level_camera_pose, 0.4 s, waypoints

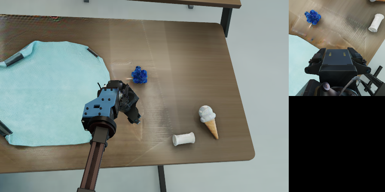R 77 638 296, 32 91 28, 63 2 -77, 48. Camera 743, 16 88 45, 98 -18 0
R519660324532591528563502423048

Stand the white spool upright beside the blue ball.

R549668316564575517527499404048
